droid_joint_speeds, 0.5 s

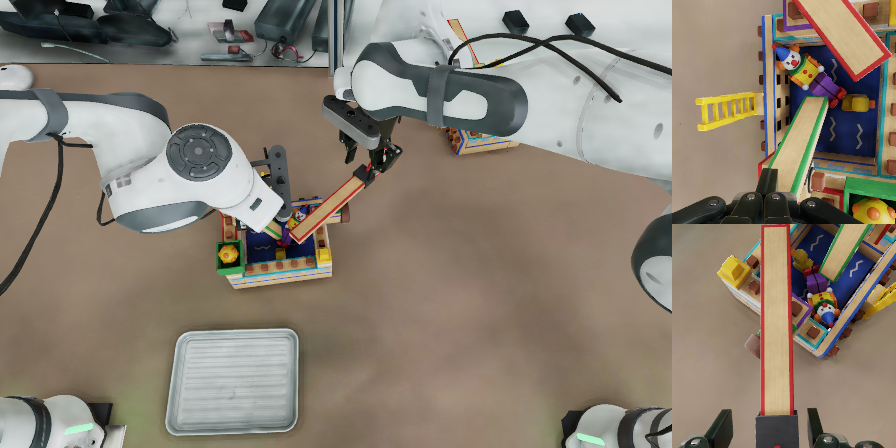R joints 42 33 -5 -85 19 114 -107, 505 -47 194, -19 18 -97, 68 73 0, 57. L joints -60 2 14 -137 31 147 12, 417 177 193, 34 6 -94, -93 -14 -35, 0. Camera 11 -1 904, 45 0 -89, 2 -100 1

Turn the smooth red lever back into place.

[0.00, 0.00, 0.00, 0.00, 0.00, 0.00, 0.00, 0.34, 0.00, -0.03, 0.01, -0.03, 0.01, 0.00, 0.01, 1.00]
